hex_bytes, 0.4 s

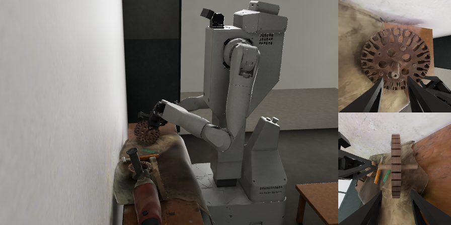R -75 833 2065, -59 29 -76, -31 78 54, 47. L -120 801 1944, -38 77 52, 1 -56 83, 41. Camera 919, 0 34 94, 100 0 0

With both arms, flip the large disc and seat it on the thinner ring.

7C77FA94880080780776F7DA7E28F07F57F98078F4
